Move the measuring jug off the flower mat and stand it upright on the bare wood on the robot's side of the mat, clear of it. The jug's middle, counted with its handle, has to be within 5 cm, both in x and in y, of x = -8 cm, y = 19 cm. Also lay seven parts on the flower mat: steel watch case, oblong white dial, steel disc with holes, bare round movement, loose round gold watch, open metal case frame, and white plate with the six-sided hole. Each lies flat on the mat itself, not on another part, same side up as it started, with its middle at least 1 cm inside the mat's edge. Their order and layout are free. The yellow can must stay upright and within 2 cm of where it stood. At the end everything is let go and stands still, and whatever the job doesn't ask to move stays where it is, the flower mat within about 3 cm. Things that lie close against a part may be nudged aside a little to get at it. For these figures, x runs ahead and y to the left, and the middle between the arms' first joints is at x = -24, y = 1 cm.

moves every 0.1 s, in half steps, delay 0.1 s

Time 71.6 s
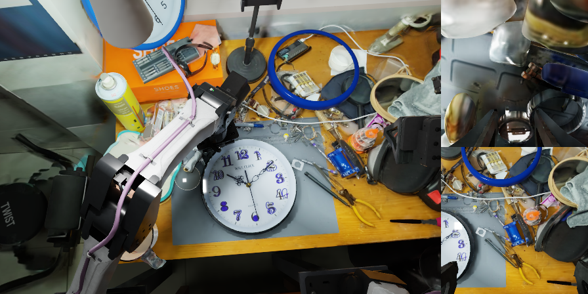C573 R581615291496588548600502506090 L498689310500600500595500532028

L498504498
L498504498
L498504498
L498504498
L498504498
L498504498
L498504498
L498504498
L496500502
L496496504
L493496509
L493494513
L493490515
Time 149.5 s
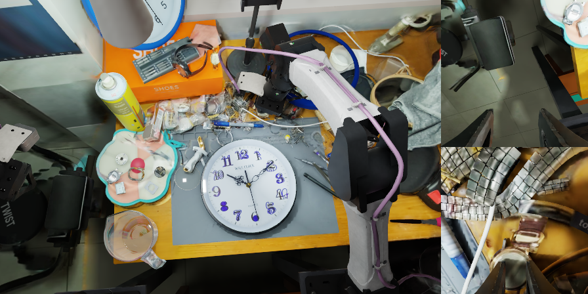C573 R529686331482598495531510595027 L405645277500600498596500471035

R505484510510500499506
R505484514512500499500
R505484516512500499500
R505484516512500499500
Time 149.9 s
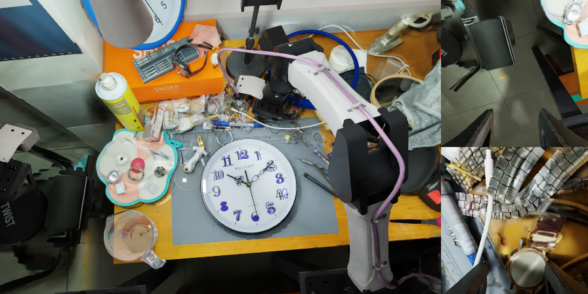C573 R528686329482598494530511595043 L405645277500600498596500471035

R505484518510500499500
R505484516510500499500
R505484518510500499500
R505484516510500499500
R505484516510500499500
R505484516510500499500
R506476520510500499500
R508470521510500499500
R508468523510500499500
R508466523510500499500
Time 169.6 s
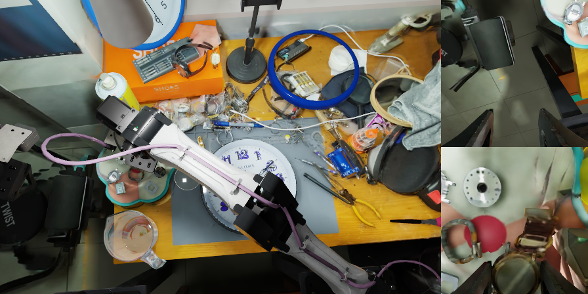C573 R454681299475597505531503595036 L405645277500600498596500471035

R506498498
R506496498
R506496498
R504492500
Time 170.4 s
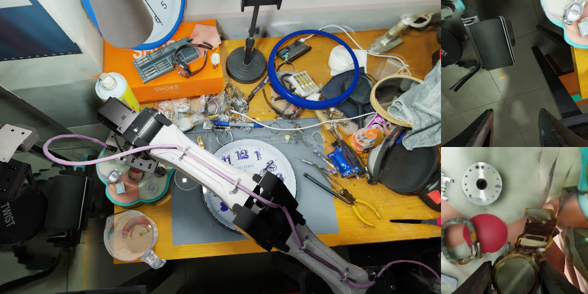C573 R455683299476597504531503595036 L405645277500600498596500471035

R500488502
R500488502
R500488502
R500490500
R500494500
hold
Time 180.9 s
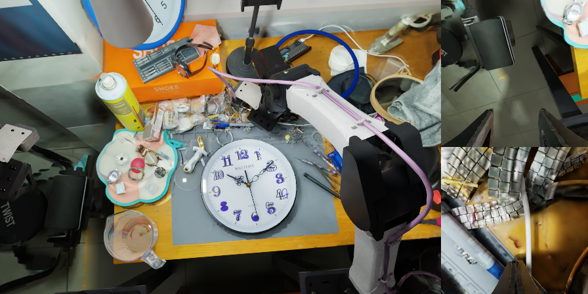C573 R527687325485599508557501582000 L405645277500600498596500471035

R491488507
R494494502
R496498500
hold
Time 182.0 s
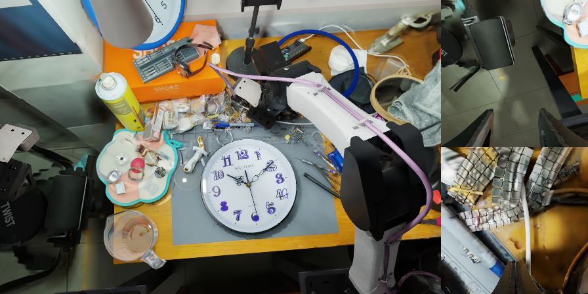C573 R526685325484598508556502582000 L405645277500600498596500471035

R491424487
R491400483
R503386462504508498540
R513384443502514496540
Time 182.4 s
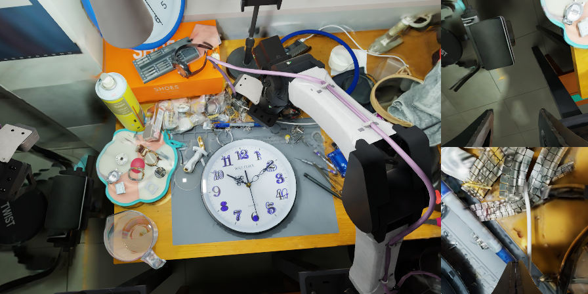C573 R526679324484599507557503582008 L405645277500600498596500471035

R532410421497520492529
R549444410493524489507
R558472405489526487500
R561480411489528485500
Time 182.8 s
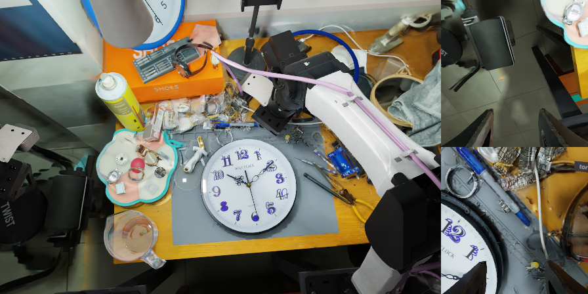C573 R530665315486599507563503578045 L405645277500600498596500471035

R561476417491530487500
R559470419495530486500
R560470421495528488500
R558474429495526488500
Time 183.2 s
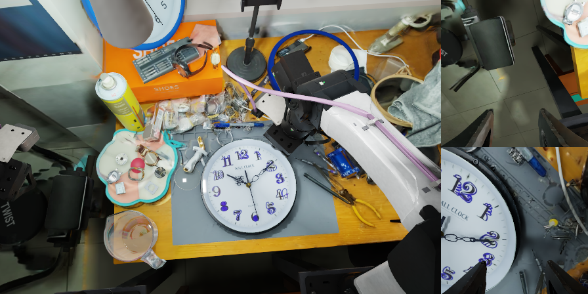C573 R537663302492600502571504570045 L405645277500600498596500471035

R553478439495524488500
R546484448495522488500
R538488455497518490500
R535490459497516490500
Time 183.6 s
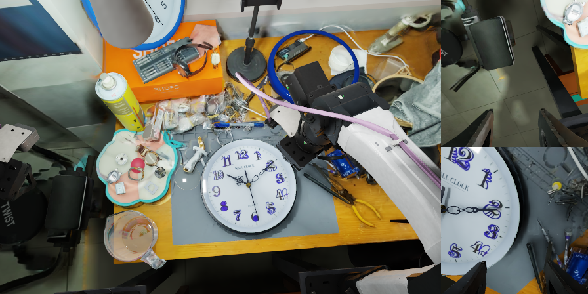C573 R543660294495600500577504563045 L405645277500600498596500471035

R531490465499514492500
R530490469499512492500
R528490472499510492500
R528490472499510492500
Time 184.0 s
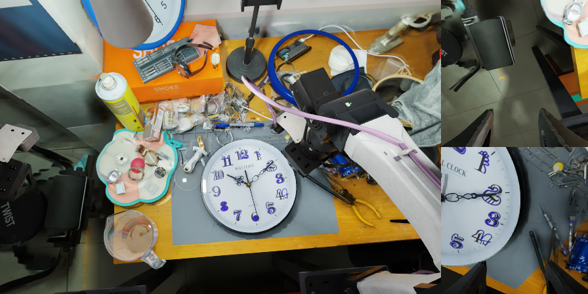C573 R545660290497600499580504560045 L405645277500600498596500471035

R526492472500510494500
R526492472500510494500
R522492478500508494500
R519494482501506494500
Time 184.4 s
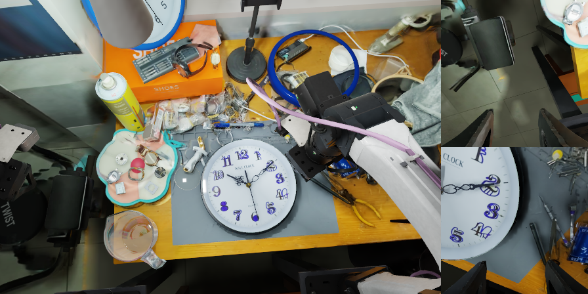C573 R547659288497600498582503557045 L405645277500600498596500471035

R515496485501504494500
R515496487501504494500
R515496487502504496500
R515496487502504496500
R511494489
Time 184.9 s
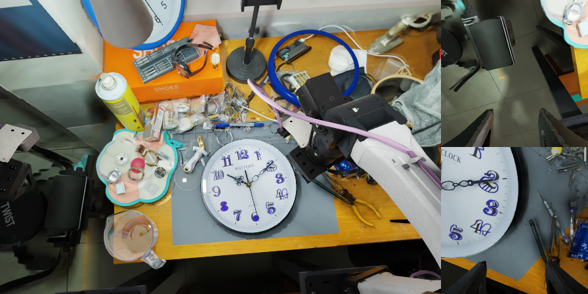C573 R548659287498600497582503557045 L405645277500600498596500471035

R508496495
R504500500
hold
hold
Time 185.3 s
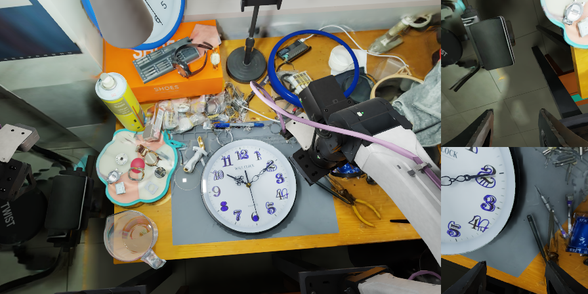C573 R549658286500600498583501556045 L405645277500600498596500471035

hold
hold
hold
hold
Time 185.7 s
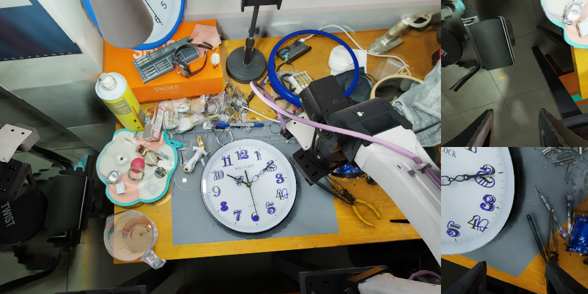C573 R549658286500600498583501555045 L405645277500600498596500471035

hold
hold
hold
hold
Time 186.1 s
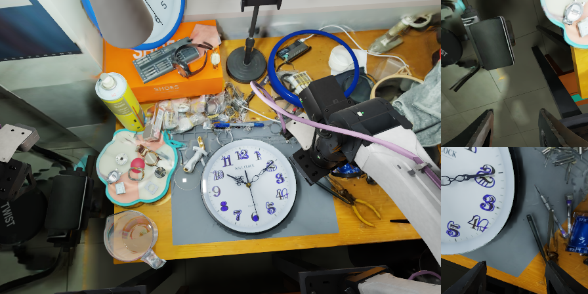C573 R549658286500600498583501555045 L405645277500600498596500471035

hold
hold
hold
hold
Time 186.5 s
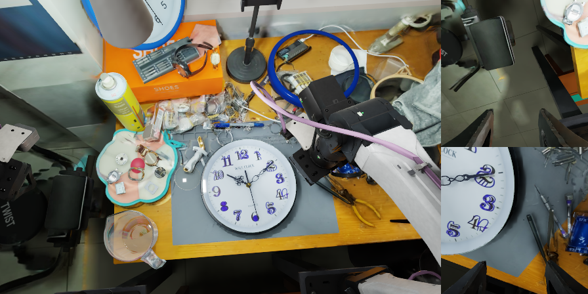C573 R549658286500600498583501555045 L405645277500600498596500471035

done
